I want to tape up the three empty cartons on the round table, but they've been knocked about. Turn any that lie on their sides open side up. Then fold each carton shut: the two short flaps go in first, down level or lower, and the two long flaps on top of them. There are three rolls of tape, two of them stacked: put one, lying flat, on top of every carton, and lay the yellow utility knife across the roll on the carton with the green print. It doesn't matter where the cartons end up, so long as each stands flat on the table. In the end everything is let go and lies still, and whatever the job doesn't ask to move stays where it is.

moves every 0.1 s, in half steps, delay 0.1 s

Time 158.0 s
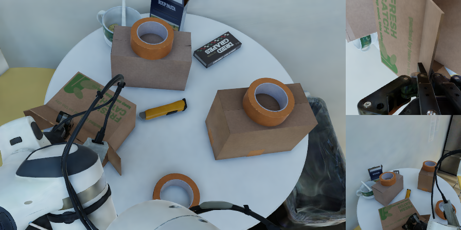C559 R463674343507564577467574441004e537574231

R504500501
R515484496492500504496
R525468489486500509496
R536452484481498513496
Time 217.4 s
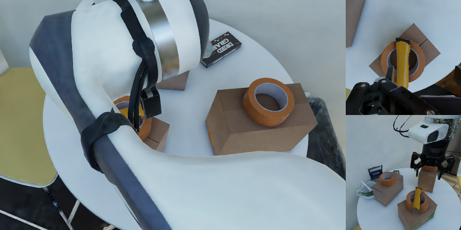C559 R505633339511599508536504407086e546573225

R513494479
R503510492
R501514498
R500510500
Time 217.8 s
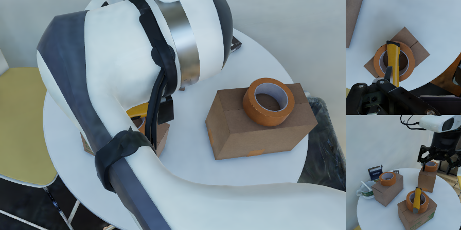C559 R508629334511599509537504407087e549572219

R499504504
R498500506
R498498506
R498498506
R498498506
R498498506
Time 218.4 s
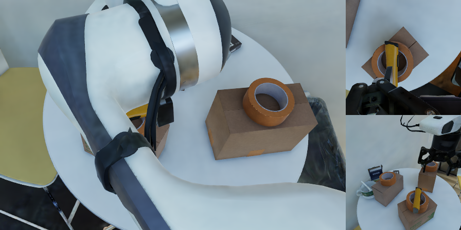C559 R508630334511599508537504407087e549572219

R499498504
hold
hold
hold
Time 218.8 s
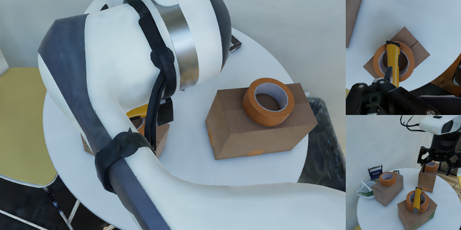C559 R508630335511599509537504407087e549572219

hold
hold
hold
hold
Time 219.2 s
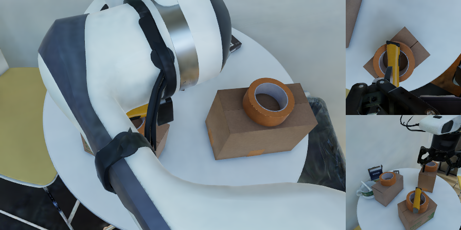C559 R508630335511599509537504407087e549572219

hold
hold
hold
hold
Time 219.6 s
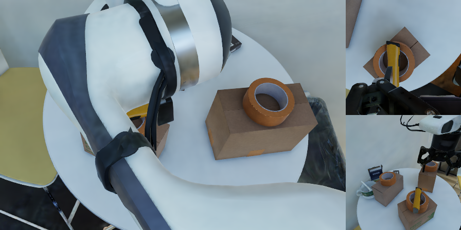C559 R508630335511599509537504407087e549572219

hold
hold
hold
hold
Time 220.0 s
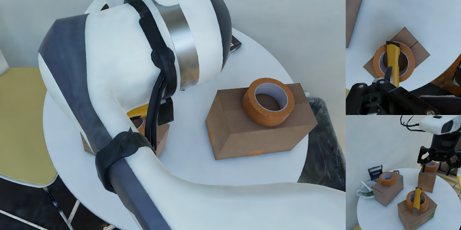C559 R508630335511599509537504407087e549572219

done
